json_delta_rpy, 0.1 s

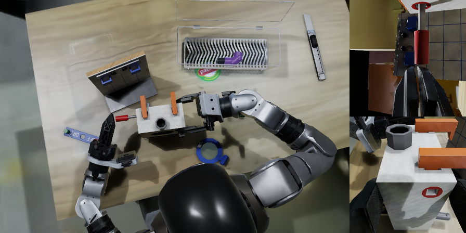R 220 -51 113, 32 91 -26, 94 -33 0, 60. L 287 92 120, 71 -65 25, 26 -9 -96, 2. Camera 100 19 931, 15 -8 -99, -46 -89 0

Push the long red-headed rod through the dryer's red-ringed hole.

{"right": {"grip": 0.23}, "left": {"position": {"x": -0.8, "y": -1.2, "z": -0.2}}}
